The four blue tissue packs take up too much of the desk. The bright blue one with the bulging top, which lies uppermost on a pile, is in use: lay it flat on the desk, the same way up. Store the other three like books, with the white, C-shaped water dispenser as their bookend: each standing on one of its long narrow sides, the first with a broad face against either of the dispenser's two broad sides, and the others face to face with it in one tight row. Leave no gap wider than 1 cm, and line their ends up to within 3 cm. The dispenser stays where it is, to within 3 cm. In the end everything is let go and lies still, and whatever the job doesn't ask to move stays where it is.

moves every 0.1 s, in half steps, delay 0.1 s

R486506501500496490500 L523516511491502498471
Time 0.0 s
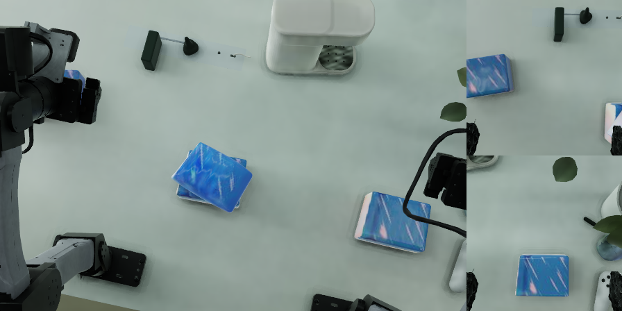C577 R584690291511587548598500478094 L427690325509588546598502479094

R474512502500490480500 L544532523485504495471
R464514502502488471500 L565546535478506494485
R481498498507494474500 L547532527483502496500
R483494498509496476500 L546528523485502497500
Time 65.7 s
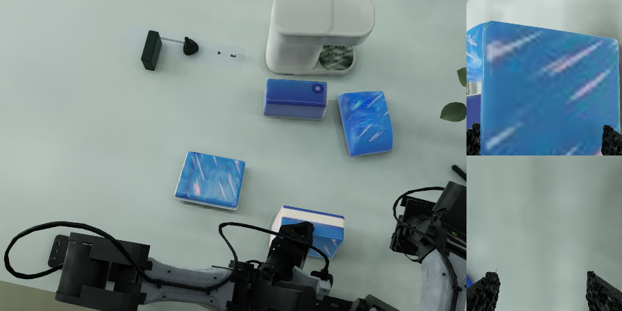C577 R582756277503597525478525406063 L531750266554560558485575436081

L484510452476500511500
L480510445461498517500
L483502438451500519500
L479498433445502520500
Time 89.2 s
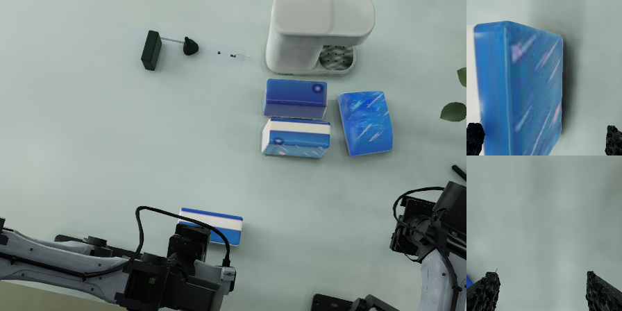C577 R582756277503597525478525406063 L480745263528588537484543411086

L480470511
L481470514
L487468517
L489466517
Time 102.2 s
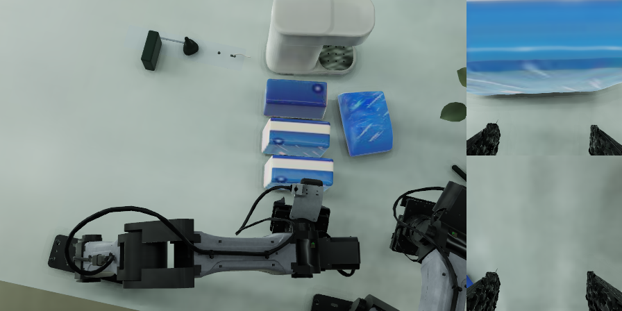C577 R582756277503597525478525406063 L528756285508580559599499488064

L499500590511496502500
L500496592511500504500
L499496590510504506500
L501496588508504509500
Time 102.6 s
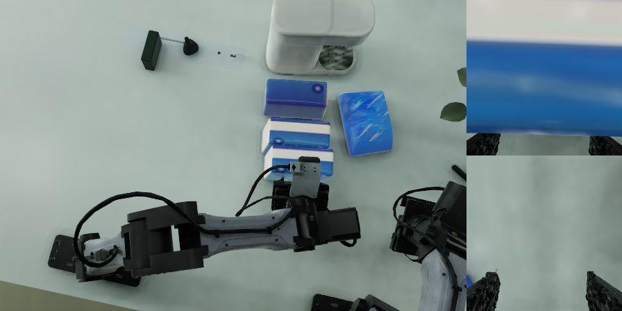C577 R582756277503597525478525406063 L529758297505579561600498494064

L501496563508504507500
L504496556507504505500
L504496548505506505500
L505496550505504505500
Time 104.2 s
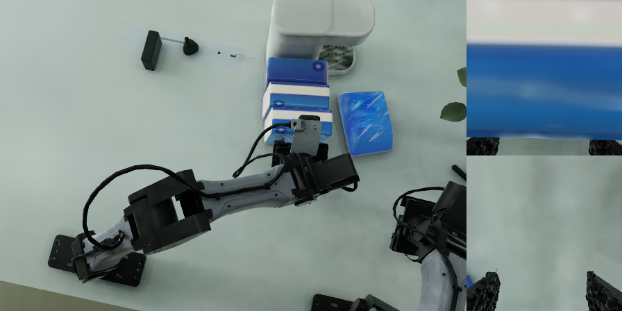C577 R582756277503597525478525406063 L529758319504578562600500494064

L501494516
L501494514
L501494512
L500494510
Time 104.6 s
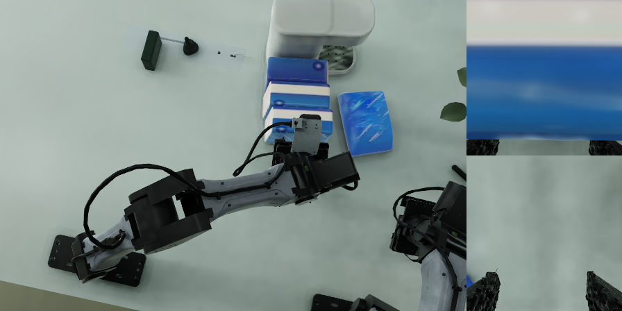C577 R582756277503597525478525406063 L529758319504578562600501493064

L500494508
L499494506
L499496506
L499496506
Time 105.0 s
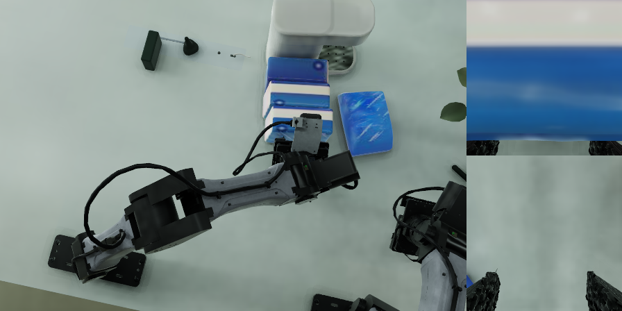C577 R582756277503597525478525406063 L529758320504578562600501492064

L499496506
L499496504
L499496504
L499496504
L498496502
L498496502
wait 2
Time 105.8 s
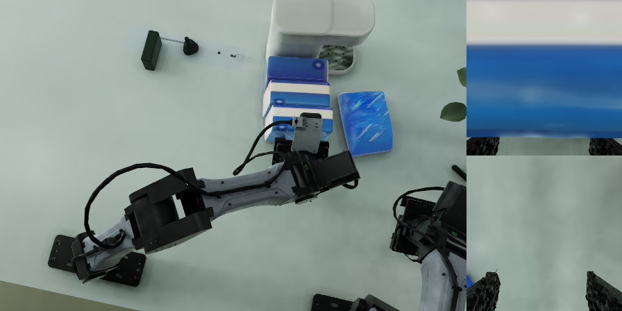C577 R582756277503597525478525406063 L529758320503577563600501493064

hold
L495488477
L491480459498498500500
L490478453
L490450435
L490424418498502500500
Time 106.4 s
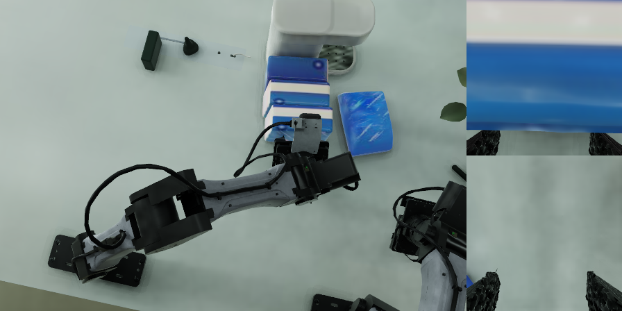C577 R582756277503597525478525406063 L529757320503576565600501495064

L492426424
L492440436494504499500
L486466454490504502500
L481486459489504506500
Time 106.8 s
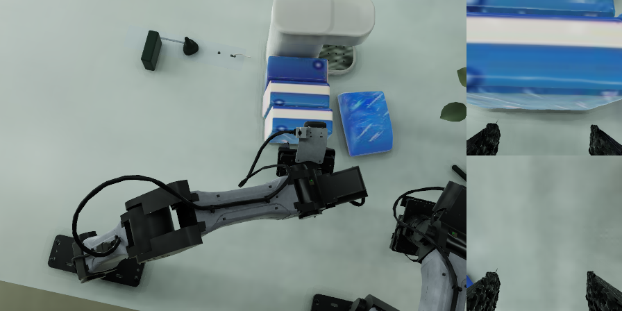C577 R582756277503597525478525406063 L531749315504574568600498495064

L481490461487504507500
L481490461487504505500
L486490464489504504500
L491492467490504502500
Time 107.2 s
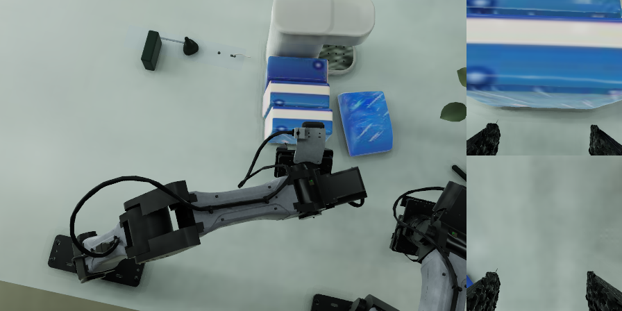C577 R582756277503597525478525406063 L529749314503574567600500496064

L493502477491504504500
L493512487493502504500
L495514495
L498510500
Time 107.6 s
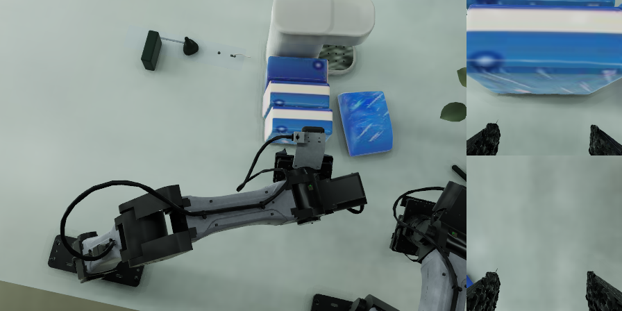C577 R582756277503597525478525406063 L529747310504577564600500494064

L497508503
L497508503
L497506503
L498506502
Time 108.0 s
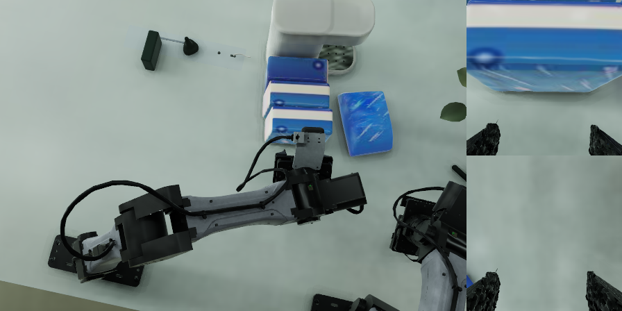C577 R582756277503597525478525406063 L529747310504577563600500494064

L498504502
L498504502
L500504502
hold
hold
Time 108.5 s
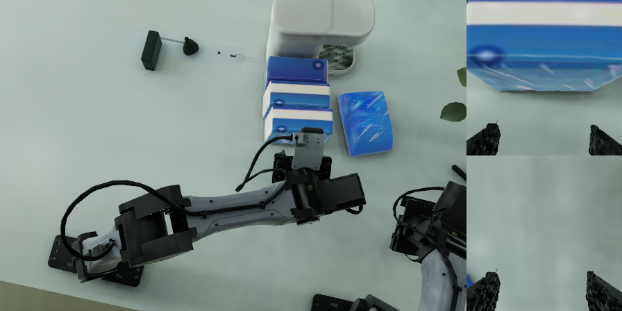C577 R582756277503597525478525406063 L528748309503577563600501494064

hold
hold
hold
hold
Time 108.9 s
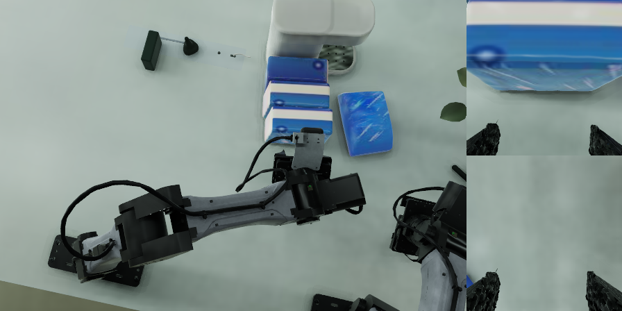C577 R582756277503597525478525406063 L528748309503577563600501494064

hold
hold
hold
hold
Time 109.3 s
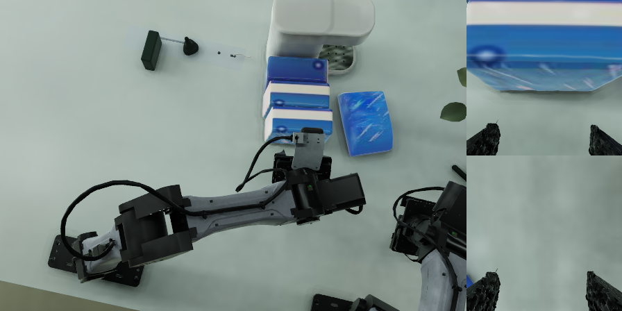C577 R582756277503597525478525406063 L528748309503577563600501494064

hold
hold
hold
hold
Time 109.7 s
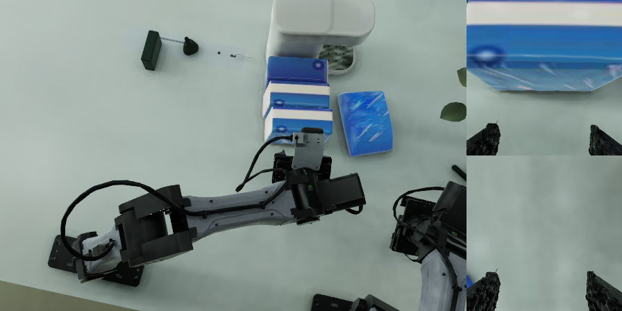C577 R582756277503597525478525406063 L528748309503577563600501494064

done
